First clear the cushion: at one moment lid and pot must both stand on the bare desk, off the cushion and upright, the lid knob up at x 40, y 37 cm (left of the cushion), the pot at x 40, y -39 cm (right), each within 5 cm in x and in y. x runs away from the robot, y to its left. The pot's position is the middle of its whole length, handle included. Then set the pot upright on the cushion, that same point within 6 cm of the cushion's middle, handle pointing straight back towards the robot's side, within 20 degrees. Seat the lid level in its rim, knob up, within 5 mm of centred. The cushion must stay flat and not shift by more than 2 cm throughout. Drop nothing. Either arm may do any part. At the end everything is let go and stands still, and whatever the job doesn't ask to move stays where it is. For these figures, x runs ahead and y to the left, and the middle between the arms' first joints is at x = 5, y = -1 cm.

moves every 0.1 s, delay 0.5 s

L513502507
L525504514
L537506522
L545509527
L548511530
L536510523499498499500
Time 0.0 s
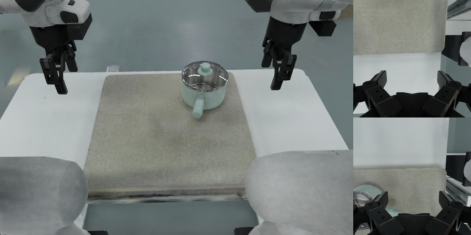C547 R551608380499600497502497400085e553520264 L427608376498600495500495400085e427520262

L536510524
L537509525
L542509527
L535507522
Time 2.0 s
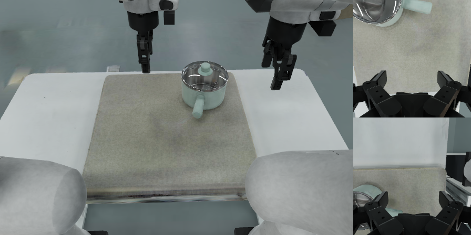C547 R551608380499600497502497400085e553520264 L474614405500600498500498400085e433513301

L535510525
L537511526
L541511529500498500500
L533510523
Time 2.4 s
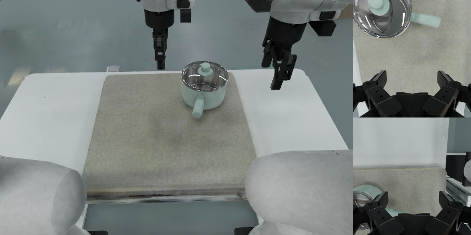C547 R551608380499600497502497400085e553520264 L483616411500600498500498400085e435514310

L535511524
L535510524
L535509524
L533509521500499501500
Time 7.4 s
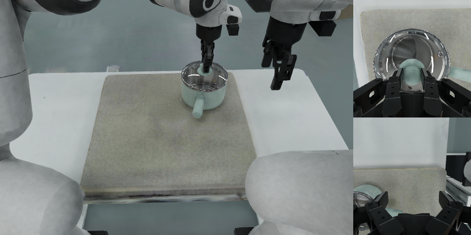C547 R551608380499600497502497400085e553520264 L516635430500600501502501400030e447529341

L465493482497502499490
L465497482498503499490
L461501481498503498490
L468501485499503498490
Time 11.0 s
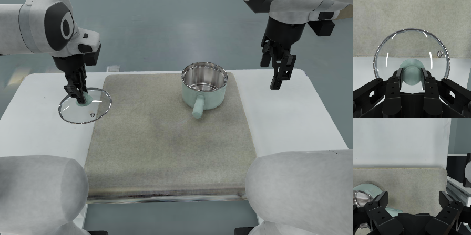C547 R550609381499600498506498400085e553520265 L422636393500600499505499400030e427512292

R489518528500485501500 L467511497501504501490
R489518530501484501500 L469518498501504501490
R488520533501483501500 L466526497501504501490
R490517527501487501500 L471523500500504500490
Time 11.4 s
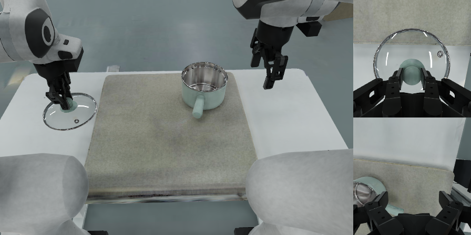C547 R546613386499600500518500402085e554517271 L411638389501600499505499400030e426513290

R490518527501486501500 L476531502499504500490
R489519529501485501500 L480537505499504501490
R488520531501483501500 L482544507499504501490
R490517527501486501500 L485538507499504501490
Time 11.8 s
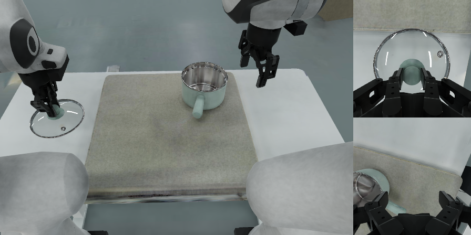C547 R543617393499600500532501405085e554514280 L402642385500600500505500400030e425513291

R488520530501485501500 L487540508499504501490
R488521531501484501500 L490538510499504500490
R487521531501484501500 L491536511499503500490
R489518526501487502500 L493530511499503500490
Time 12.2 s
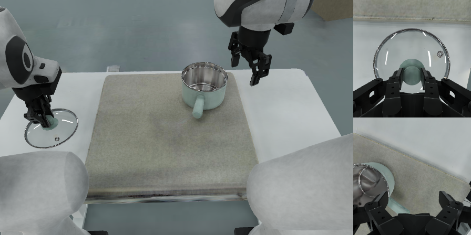C547 R539622400499600501546502411085e553513289 L396650382501600501505501400030e423513296

R491516523501489502500 L494523511499503500490
R492514521501491502500 L494517512499503500490
R493512519501492502500 L495513514500503500490
R493510516501493502500 L495511515500503499490
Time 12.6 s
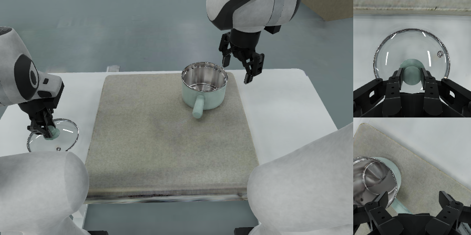C547 R536627407499600502558503419085e552512299 L394661381500600501504501400030e421514307

R494509515501494502500 L496510515500503499490
R494509513501494502500 L496509515500503500490
R494509513501494501500 L497509515500503500490
R494509513501494501500 L497509515500503500490
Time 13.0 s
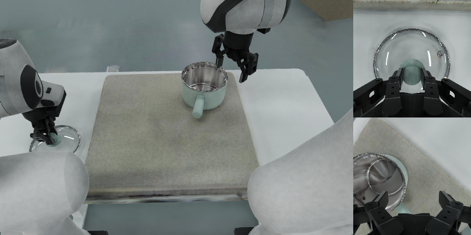C547 R533631412498600503567503426085e551513306 L394667380499600500504500400030e419515315

R495508511500496501500 L497509515499503500490
R497507509500497501500 L498508515499503500490
R498505507 L498506515499503500490
R498504505 L498505516500503500490
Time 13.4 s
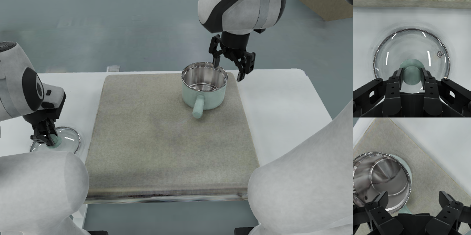C547 R532632415498600503571504430085e550513310 L393669380500600500505500400030e419516317

R498503505 L498505516500503500490
R499503504 L498505515500503500490
R499503504 L498505513
R499503503 L498504509
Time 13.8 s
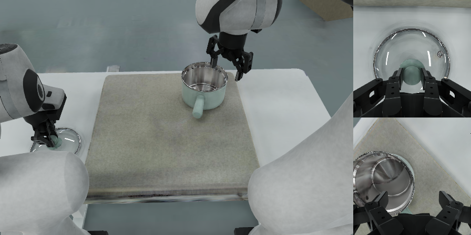C547 R531634417498600503574504432085e549514312 L393670380500600500505500400030e419516318

R499502502 L499503505
hold
hold
L500498498
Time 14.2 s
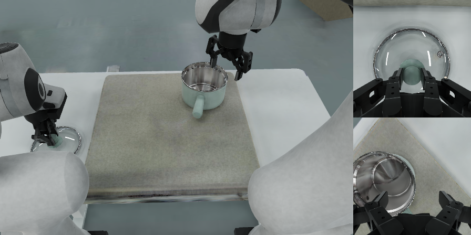C547 R530634417497600503574504433085e549514313 L393670382499600500503500400030e418516320

L500497498
L500497498
L500497498
L500497498
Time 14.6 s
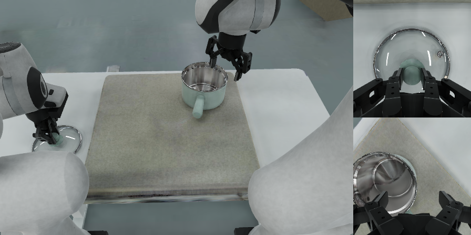C547 R530635418497600503574504433085e549514314 L392672384499600500502500400030e418518323

L500497498
L500497498
L500497498
L500498498
L501498497
L500499497
L500500497
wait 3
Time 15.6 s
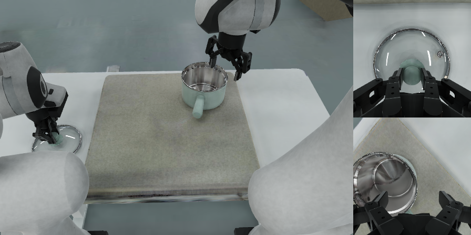C547 R530635418497600503574505433085e549514314 L392671385499600500502500400030e418517323

hold
R500514498 L500501501
R499529498 L500503501
R499530497 L500503501
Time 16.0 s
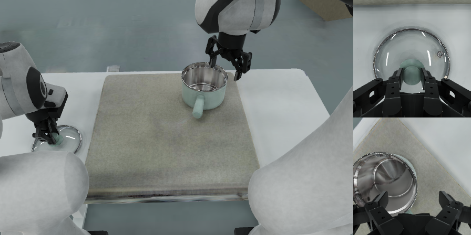C547 R530635418497600503574505433085e549514315 L393671384500600500502500400030e418517322

R498537497 L500503501
R497539498 L500503501
R497534499 L500503501
R497529500 L500503501
R497520500500499501460 L500503501
R497513501500499501460 L500503501
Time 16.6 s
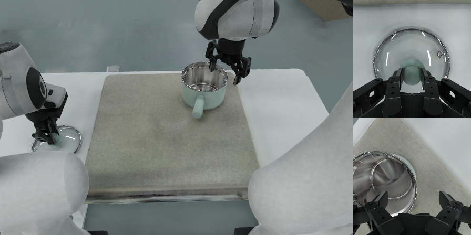C547 R530639418496600504574505433085e549515317 L393671384500600500502500400030e418517322

R497507500500499500460 L500503501
R497505500500499500460 L500503501
R497504500500499500460 L500502502
R497504500500499500460 L500501502
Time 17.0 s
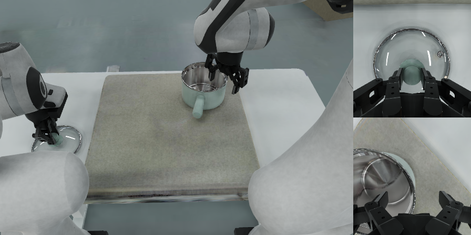C547 R530648417497600503574505433083e547516322 L393671384500600500502500400030e418517322

R498504500500500500460 L499500502
R498504500500500500464 L499500502
R498503500500500500474 L499500502
R499502499500500500483
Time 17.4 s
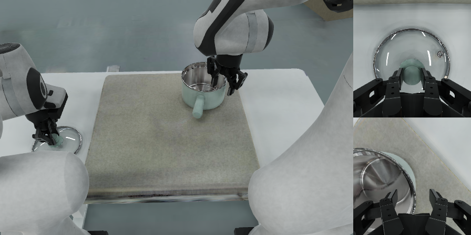C547 R530649417496600503574505433050e547516323 L393672383500600500502500400030e418517322

R500489499500500500488 L499500501500500500530
R500477499500500500488 L499500501500500500530
R511468494500499500488 L500500500500500500530
R522459489500498500490 L500501500500500500524
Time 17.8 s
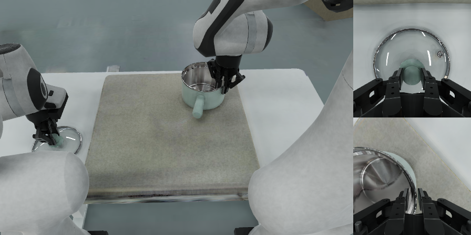C547 R530650417496600503574505433015e547517324 L393672384500600500502500400030e418517323

R528455487500497500490 L501501499499500499515
R539461482500497500490 L500501499499500499507
R546469477500496500490
R550478473500496499490
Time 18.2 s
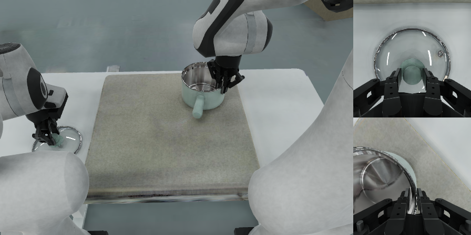C547 R530650417496600503574505433012e547516323 L392672384500600500502500400040e418518323

R541483476500496499490
R540485476500496499490
R541484477500496499490
R545484476500495499490
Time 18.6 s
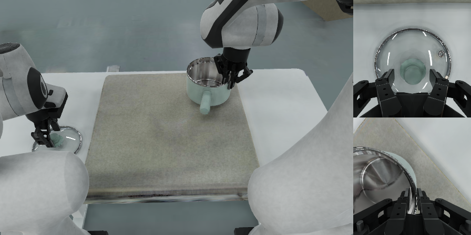C547 R536644416495600503576506435012e549515318 L392672384500600501502501400060e418518323

R539483480501496499490
R540483479501496499490
R541483478501496499490
R545484476501495499490
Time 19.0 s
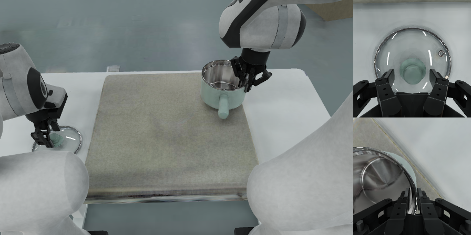C547 R548643410495600503578506438012e552514312 L392672384500600500502500400060e418518323

R538484480501496499490
R539485479501496499490
R540485478500496499490
R544485476500495499490
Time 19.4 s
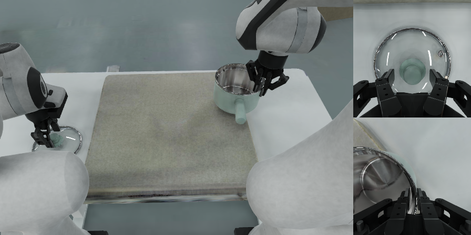C547 R559643406495600502580506440012e555513309 L392672384500600500502500400060e418518323

R537485480500496499490
R538487479500496499490
R539489478500495500490
R543491476500495500490
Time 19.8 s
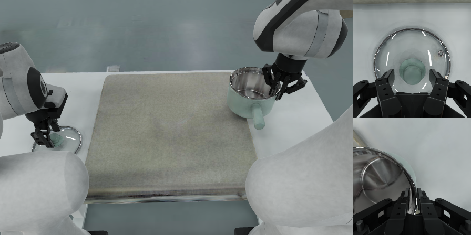C547 R570643402495600503582506443012e557513306 L392672384500600500502500400060e418518323

R536490479500496500490
R532501481500496499490
R528512484500496499490
R526521486500496499490
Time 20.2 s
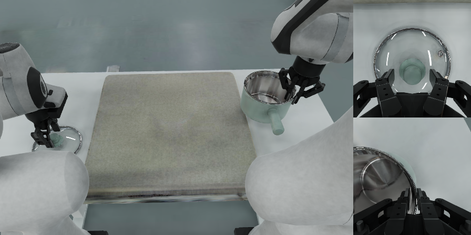C547 R582644397495600503584505446012e558513304 L392672384500600500502500400060e418518323

R522519491
R517520495
R511517500
R508515503
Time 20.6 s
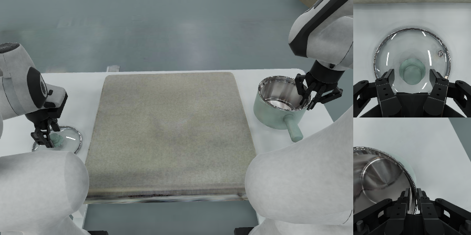C547 R592645392495600502586506449012e560513303 L392672384500600500502500400060e418518323

R506513503
R505510504
R503505504
R502503505
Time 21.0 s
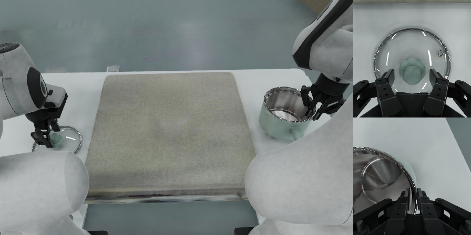C547 R597653389495600501587505451012e561514309 L392672384500600500502500400060e418518323

R502501505
R502501505
R502502505
R502503504
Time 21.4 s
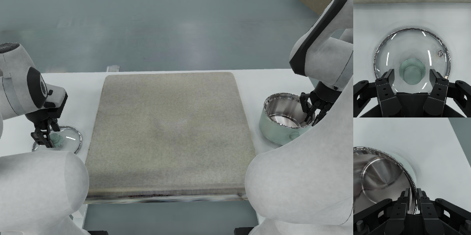C547 R598659388496600501587504451012e561515315 L392672384500600500502500400060e418518323

R501502504
R501502503
R501502503
R501502503
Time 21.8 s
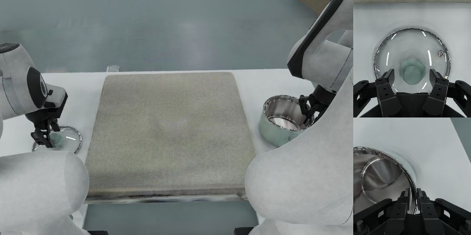C547 R598661388496600501587504451012e561515318 L392672384500600500502500400060e418518323

R501502503
R501502503
R501502502500500500538
R501502501500500500538
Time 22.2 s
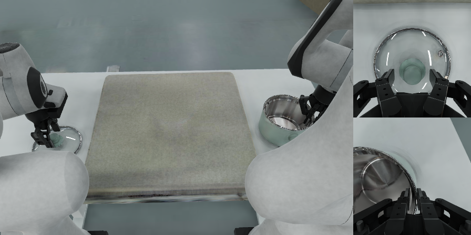C547 R598661389495600502587505452012e561516318 L392672384500600500502500400060e418518323

R501502500499500500537
R502500499500500500528
R503497500500500500519
R502495500501500500511
R501495500
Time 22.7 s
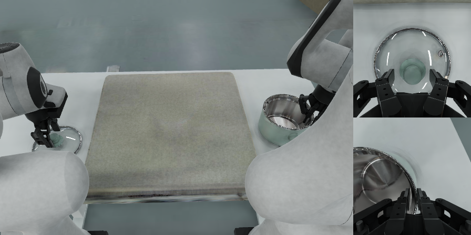C547 R598662389495600503587506451018e561516319 L392672384500600500502500400060e418518323

R499496499
R498497499
R498497498
R498497498
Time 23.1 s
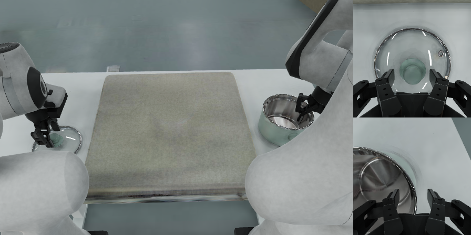C547 R598663390496600502587505451049e561516321 L392672384500600500502500400060e418518323

R498497498
R498498497
R498500496
R498500496
R499501497
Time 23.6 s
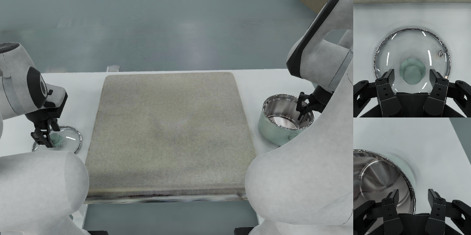C547 R599662390496600503587505452050e561516320 L392672384500600500502500400060e418518323

hold
hold
hold
hold
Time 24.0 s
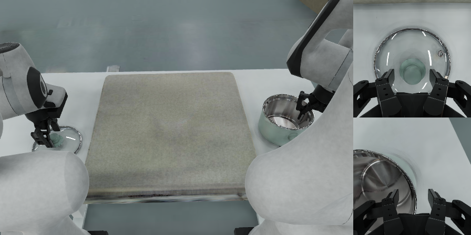C547 R598662390496600503587505452050e561516320 L392672384500600500502500400060e418518323

R501500500499500500460 L501500499500500500460
R501500500499500500460 L501500499500500500460
R501500500499501500460 L500500499500500500460
R501500500500501500462 L500500500500500501460
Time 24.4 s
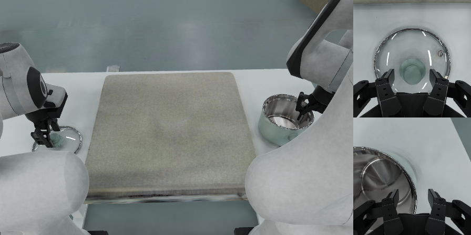C547 R598662389495600503587505452050e561516319 L392672384500600500502500400060e418518323

R500500501500501500472 L500500500500500501460
R500500501500501500481 L500500501500500501469
R500500501500501500488 L500500501500500501470
R500500501500501500488 L500500501500500501470
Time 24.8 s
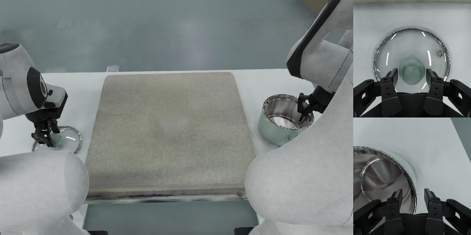C547 R598662389496600503588505452033e561516319 L392672384500600500502500400044e418518323

R500500501500501500488 L500500501500500501470
hold
hold
hold
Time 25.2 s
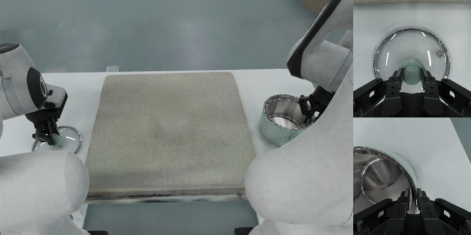C547 R598662389496600503588505452012e561516319 L393672384500600500502500400030e418518323

hold
R499489501
R499478501
R498463502
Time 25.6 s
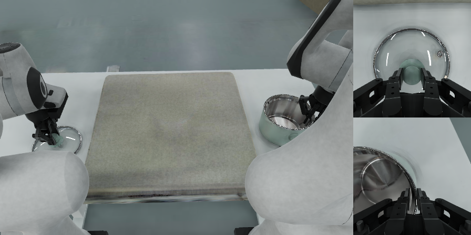C547 R598662389496600503587505452012e561516319 L393672384500600499501499400030e418518323

R497450503
R497447504
R487448505503500501490
R476452506503500501490
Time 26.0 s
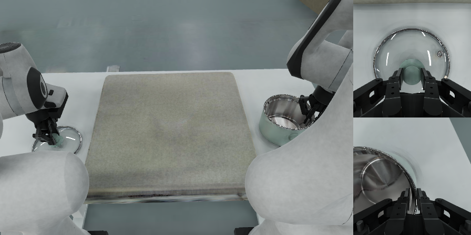C547 R598662389496600502587504451012e561516318 L393672384500600499502499400030e418518323

R468457508
R458468510
R453478510
R448486510
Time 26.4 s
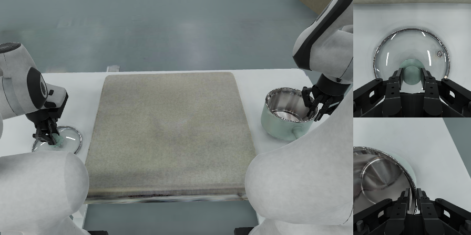C547 R598652389496600500587503451012e561514309 L393672384500600499502499400030e418518323

R446492509
R445494509
R445494510
R445493511
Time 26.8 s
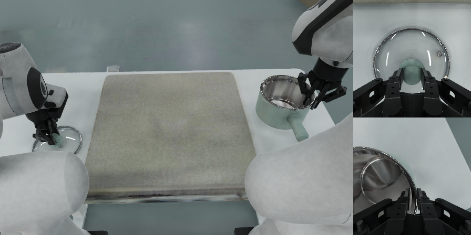C547 R590641391496600501587504451012e560513299 L393672384500600499502499400030e418518323

R445493512503500502490
R444493512503500502490
R444493512503500503490
R443493512503500503490
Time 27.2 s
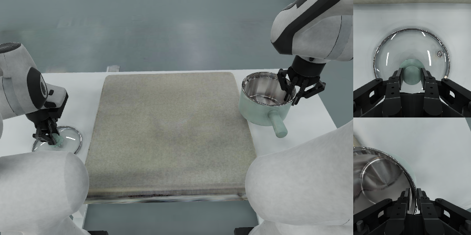C547 R576640393497600500587503451012e558513296 L393672384500600499502499400030e418518323

R443494513503500503490
R444494514503500503490
R444494516503501503490
R444494518503501503490
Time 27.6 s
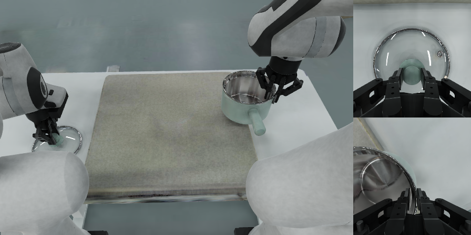C547 R562640395498600500588502452012e556513296 L393672384500600500502500400030e418518323

R444495520503501503490
R443497520502500503490
R443498521502500503490
R442499521502500503490
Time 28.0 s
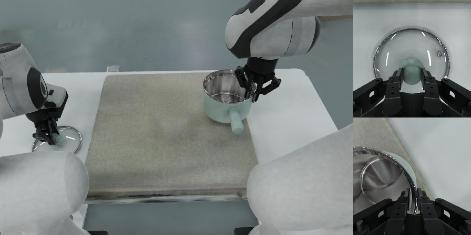C547 R547639396498600500588502452012e554512297 L393672384500600500502500400030e418518323

R442499521502501503490
R441498521502501503490
R442505521502501503490
R443512520502500503490
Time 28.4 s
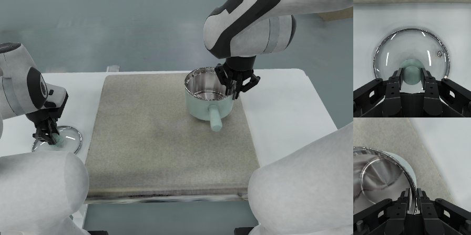C547 R532638398498600501588502452012e552512299 L393672384500600500502500400030e418518323

R452515518502500503490
R464525516502500504490
R474532514502501504490
R483530513502501504490
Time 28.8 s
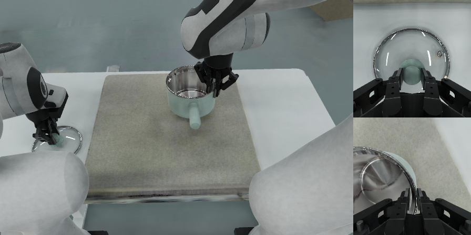C547 R518638400498600501588502452012e549513304 L393672384500600500502500400030e418518323

R486526511502501503490
R487516511502501503490
R487506511503500503490
R488503508503500503490 L500486500
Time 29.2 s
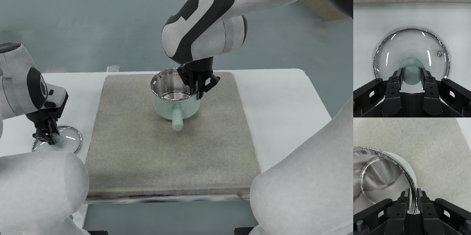C547 R507643402499600501588502452012e545514311 L393672384500600500502500400030e418518323

R489503507502500503490 L500471500
R489502506502500503490 L501456500
R489502506502500503490 L503444499
R490502505502500503490 L505437499
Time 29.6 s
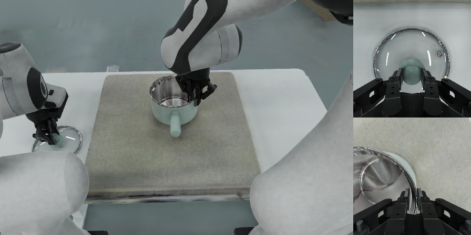C547 R506650403498600500588502452012e543515318 L393672384500600500502500400030e418517323

R492501504 L504450498
R495500503501499501538 L510452499
R498500501500499501538 L515455499
R500500500500499500537 L521452500
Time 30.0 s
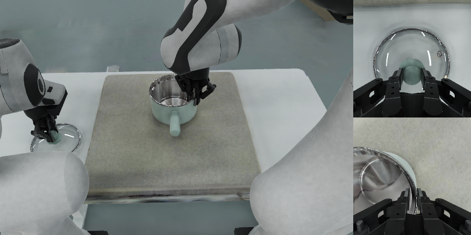C547 R506650403498600501587503451012e543515318 L392667385499600500500500400030e419516318

R502502498500499500528 L517461501
R503503496499499499519 L523463504
R503503496499500499511 L528466505
R503503496 L535466508
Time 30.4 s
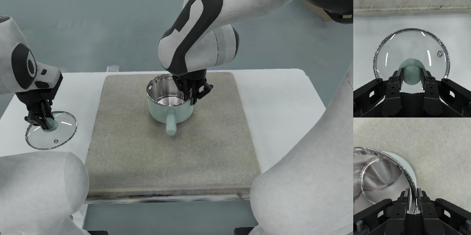C547 R503651405496600503587505451017e542516319 L394654386499600501501501400030e421513304

R503503496 L528472506
R503492497 L532475507
R503480498 L535478508
R502470499 L541478510499498498490
